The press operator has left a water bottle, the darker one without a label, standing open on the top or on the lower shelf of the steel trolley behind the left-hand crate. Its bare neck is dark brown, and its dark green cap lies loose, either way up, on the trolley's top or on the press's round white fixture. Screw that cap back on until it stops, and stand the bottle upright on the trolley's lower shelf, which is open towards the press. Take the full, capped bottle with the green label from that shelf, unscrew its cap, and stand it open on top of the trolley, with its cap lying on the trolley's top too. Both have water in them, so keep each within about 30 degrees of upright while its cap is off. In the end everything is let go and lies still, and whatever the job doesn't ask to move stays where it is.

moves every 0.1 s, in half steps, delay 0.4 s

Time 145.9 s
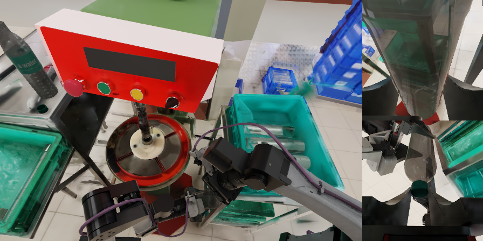C550 R532650293475595517567505574029 L529688301595511529526524407066

R493504507494518501490 L497494510500494498490
R495504507494518501490 L497494510500494498490
R493504509494518501490 L497494510500494498490
R495504507494518501490 L499494510500494498490
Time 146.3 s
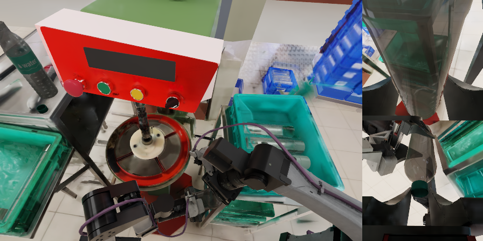C550 R532650293475595517567505574029 L529688301595511529526524406066

R495504507494518501527 L499494510500494498490
R495504507494518501527 L497494510500494498490
R495504507494516501523 L499494508
R498504514498510498500 L502502496
R500504516502506498500 L503508490500506502490
R500502516 L506508487500510502490
R502500516 L506508485500510504490
R504500515 L506512485500510504490
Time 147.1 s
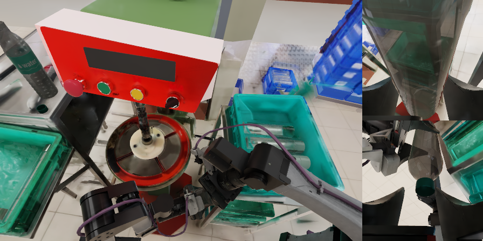C550 R532650292474595515571509569055 L528687304593509535532524408066

R507500513 L506510485500510504490
R507498513 L506512483500512504490
R509498513 L506512483500512504490
R509498513 L506512483500512504490
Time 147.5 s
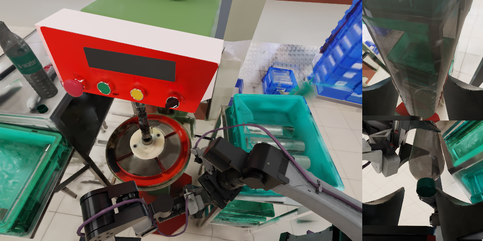C550 R531650292474595514572509569055 L528686305593509537534524409066

R509498513 L506512483500512504490
R509498513 L506512483500512504490
R509498513 L506512483500512504490
R507498511 L506512485500512504490
R505498509 L506512485500510504490
R504498504 L503512488500508504490
R504498504 L503512492500506504490
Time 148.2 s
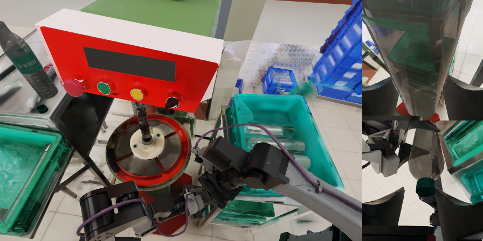C550 R531650292474595515573509568055 L528686305592508537534524409066

R504498504 L503512492500506504490
R504498504 L501512494500504504490
R504498504 L501512494
R504498504 L501512494
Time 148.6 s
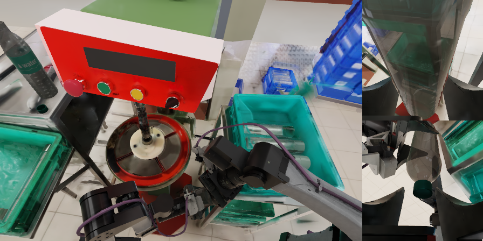C550 R532650293474595515573509568055 L528686304593508535532524408066

R502498504 L501512494
L501512494
L501512494
L501512494
L501510494
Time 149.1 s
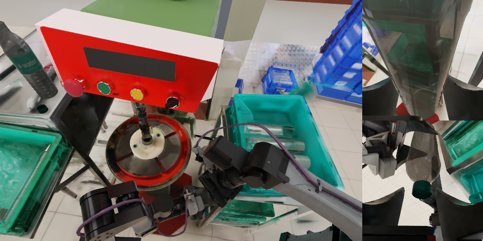C550 R532650293474595515573509568055 L529686303594508534532524408066

R497492506 L501510494
R495488511 L501510494
R493492511 L500510496
R495502506 L500510496
R498506502 L500510496
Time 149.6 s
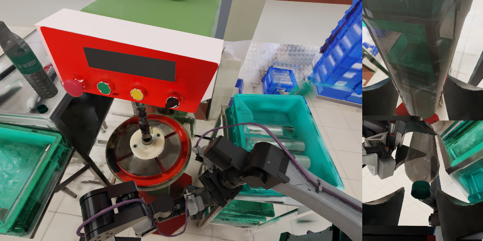C550 R532650293475595516573508568055 L529686303594508534531524408066

R498506502 L500510496
R498504502 L500510496
R498504502 L500510496
R498504502 L500510498
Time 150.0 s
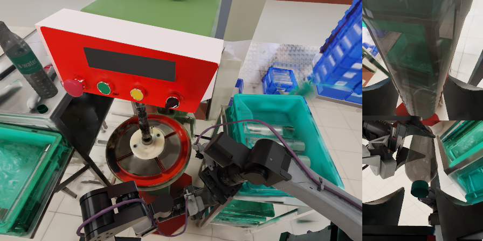C550 R532648295474595517573508568055 L529686303594508534531524408066

R496506500 L500510498
R496506500 L500510498
R498506500 L500508498
R498504500 L500508498
R498504500 L500506498
R498504500 L500506498
R498504500 L500506498
R498504500 L500506498
R498504500 L500506498
L500506498
L500506498
L500506498
L500506498
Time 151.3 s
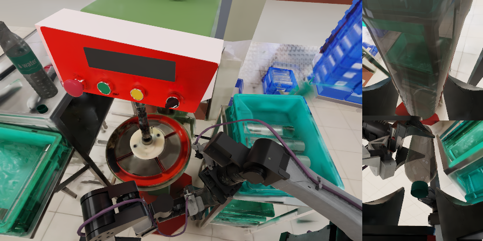C550 R532648295475595516573508568055 L529686303594509533531524408066

L500506498
hold
hold
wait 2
R500500498498500500460
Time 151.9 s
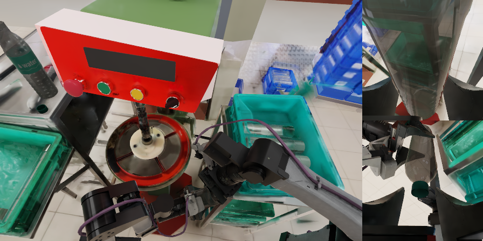C550 R531649295475595516573508568055 L529687303594510533530524408066

R498500498498500500460
R500500498498500500462
R498500500500500500472
R500500500500500500472
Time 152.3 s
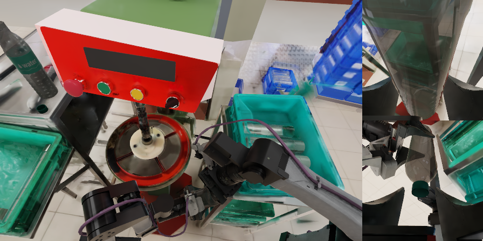C550 R531649295475595516573508568046 L529687303594510533530524408066

R500500500500500500472
R498502500
R496506500
R498506500491526505490
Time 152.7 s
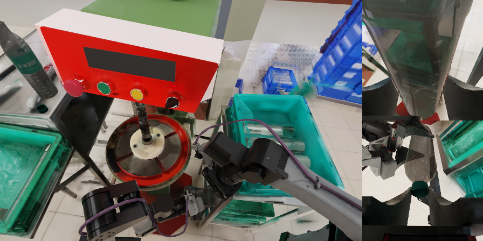C550 R532649295475595516573507568029 L529687303594510533530524408066

R500506500485552508490
R502508502476584515490
R502508500470610519490 L500498504
R502504500469618521490 L499494506
R502500500471616521490 L499490508
R500498502478590518490 L497490512504494498490
R498498502484560512490 L497490512504494498490
R496498502491536507490 L497488510504494498490
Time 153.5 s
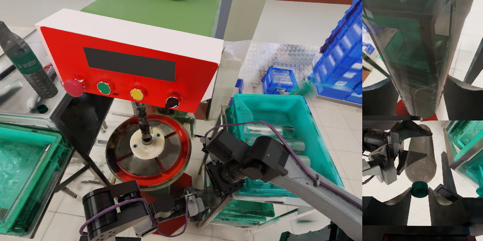C550 R532650295476596514589516543029 L529689302594512531528522406066

R496498500495526507490 L499488510504496498490
R498498500495520506490 L499488510504496498490
R498500500497518506490 L499488508506496499490
R498498500497518506490 L499488508506496497490
